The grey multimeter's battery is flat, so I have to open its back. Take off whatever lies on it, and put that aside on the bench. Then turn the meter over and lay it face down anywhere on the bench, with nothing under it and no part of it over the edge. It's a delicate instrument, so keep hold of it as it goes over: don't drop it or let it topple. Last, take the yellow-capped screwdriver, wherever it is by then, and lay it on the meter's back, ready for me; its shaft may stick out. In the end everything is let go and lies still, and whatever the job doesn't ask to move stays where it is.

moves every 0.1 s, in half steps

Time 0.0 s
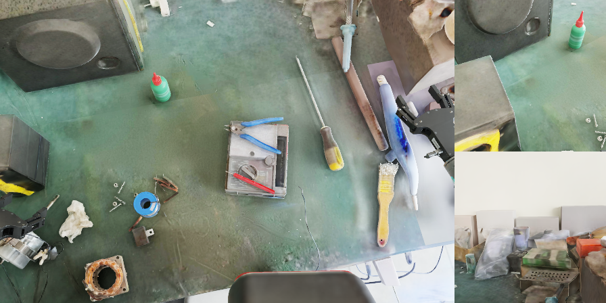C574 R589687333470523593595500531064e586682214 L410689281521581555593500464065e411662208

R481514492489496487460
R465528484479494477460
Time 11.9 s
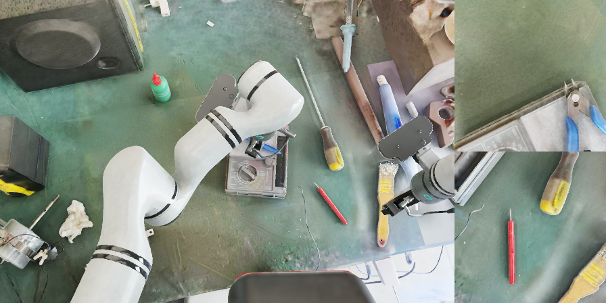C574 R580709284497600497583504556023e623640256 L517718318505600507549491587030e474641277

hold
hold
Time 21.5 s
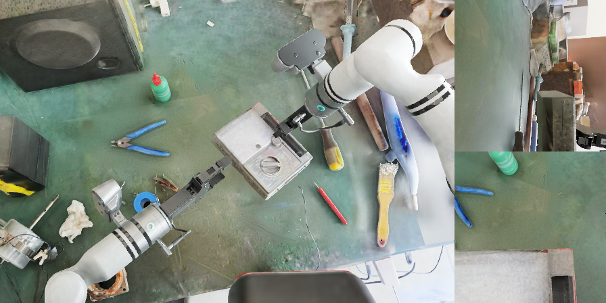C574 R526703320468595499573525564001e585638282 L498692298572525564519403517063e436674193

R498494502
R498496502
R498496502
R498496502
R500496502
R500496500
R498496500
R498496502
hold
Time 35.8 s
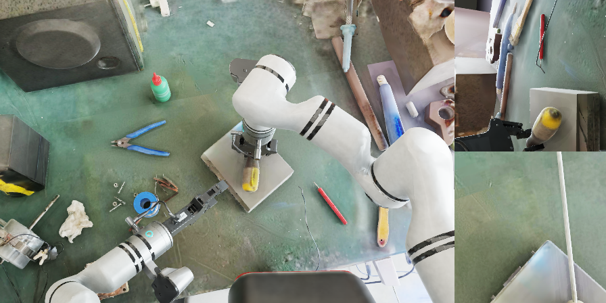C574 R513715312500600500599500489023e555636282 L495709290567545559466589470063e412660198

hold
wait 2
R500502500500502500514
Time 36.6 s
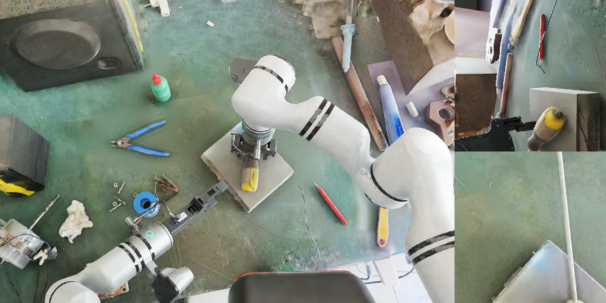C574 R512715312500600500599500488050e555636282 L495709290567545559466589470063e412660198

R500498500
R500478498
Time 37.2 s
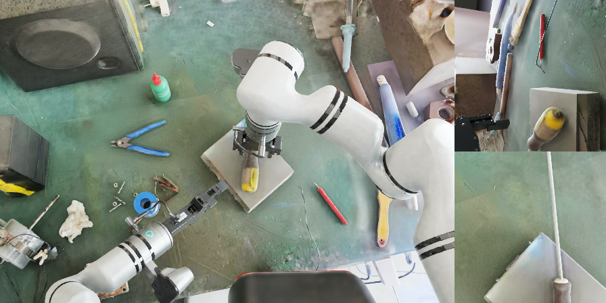C574 R514700309500600500599500488051e558631284 L495709290567545559466589470063e412660198

R521432480
R513462487
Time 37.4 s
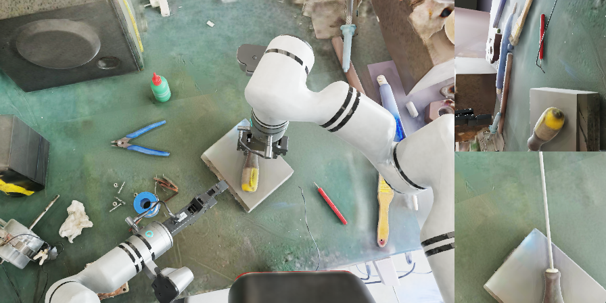C574 R515695307500600500599500488051e560628284 L495709290567545559466589470063e412660198

R507488497
hold
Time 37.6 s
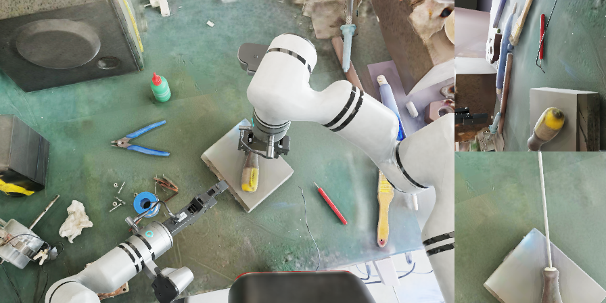C574 R516694306500600500599500489051e560628284 L495709290567545559466589470063e412660198

hold
hold
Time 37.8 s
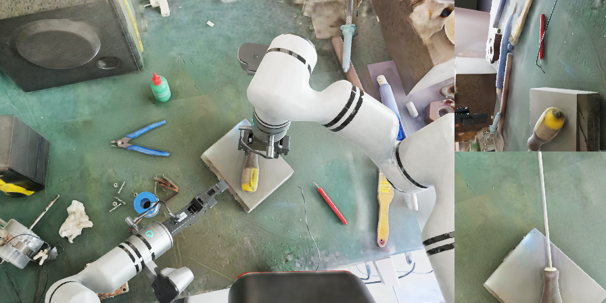C574 R516694306500600500599500489051e560628284 L495709290567545559466589470063e412660198

hold
hold
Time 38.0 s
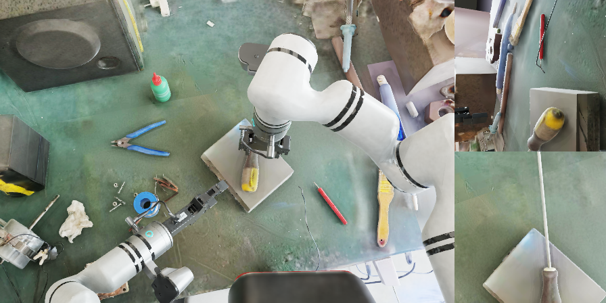C574 R516694306500600500599500488051e560628284 L495709290567545559466589470063e412660198

hold
hold
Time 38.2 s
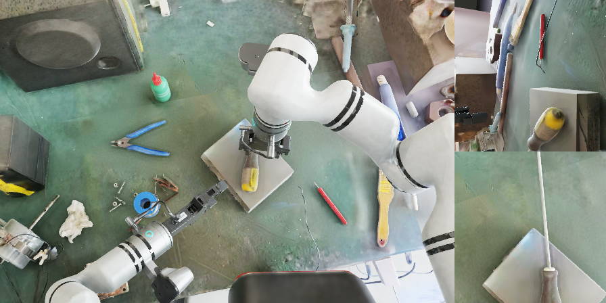C574 R516694306500600500599500488051e560628284 L495709290567545559466589470063e412660198

hold
hold
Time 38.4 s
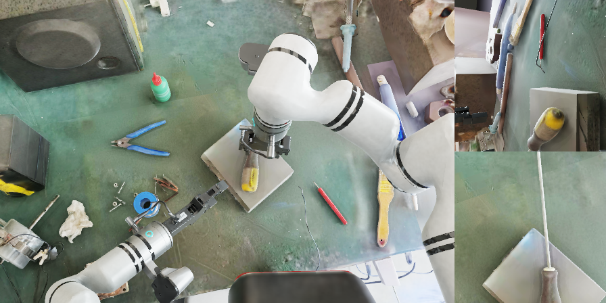C574 R516694306500600500599500488051e560628284 L495709290567545559466589470063e412660198

hold
hold
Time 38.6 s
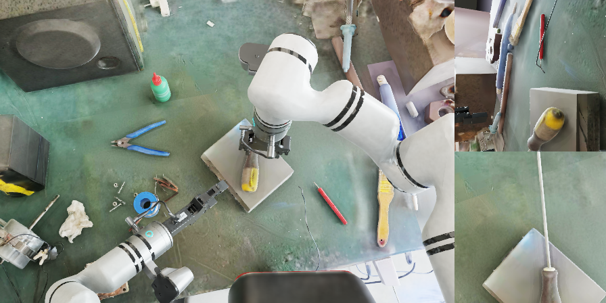C574 R516694306500600500599500488051e560628284 L495709290567545559466589470063e412660198

done
